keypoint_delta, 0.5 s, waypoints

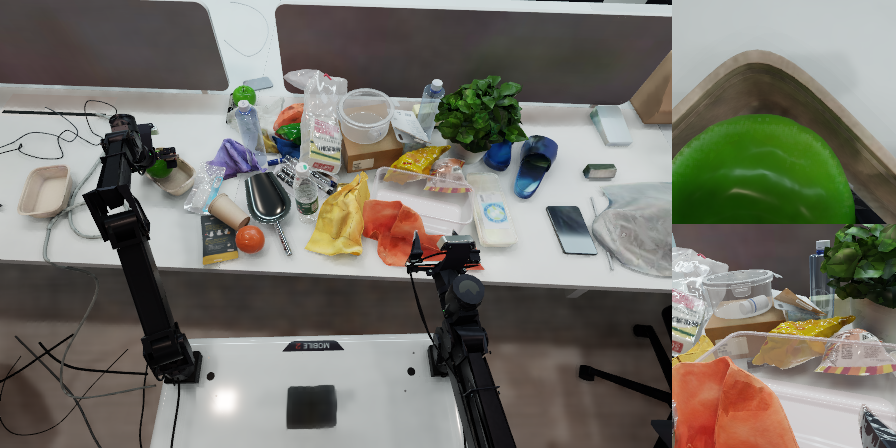R 235 757 437, -9 3 100, 99 10 9, 88. L -532 877 752, -6 87 49, 99 -1 15, 77. Camera 925, 0 85 53, 100 -1 0

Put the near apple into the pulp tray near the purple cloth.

L500500501460500496540499508
